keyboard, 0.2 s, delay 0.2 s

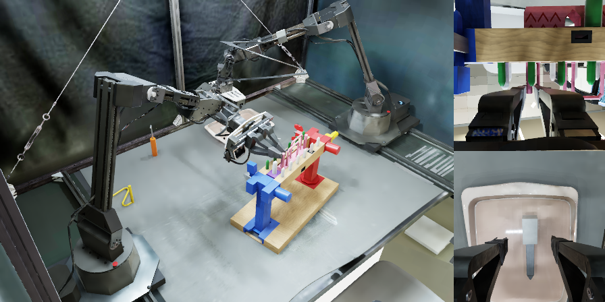R -2 698 1117, -7 100 -4, -60 -1 80, 44. L 126 547 720, 73 26 -63, 65 -1 76, 7. Camera 755, 0 60 80, 100 0 0

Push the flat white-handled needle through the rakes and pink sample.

R> a1 f7 s1 e2 L> x7
